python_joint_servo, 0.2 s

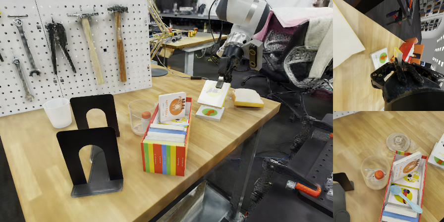R joints -16 40 -10 -107 44 99 -67, 482 -62 110, -22 77 -60, -12 59 80, 14. Camera 120 523 382, 65 -58 -49, -67 -74 -1
arm.servo_j([-0.278, 0.704, -0.180, -1.864, 0.768, 1.733, -1.175])
arm.gripper.move(0.014)

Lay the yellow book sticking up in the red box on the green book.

arm.servo_j([-0.322, 0.867, -0.146, -1.679, 0.747, 1.638, -1.230])
arm.gripper.move(0.000)
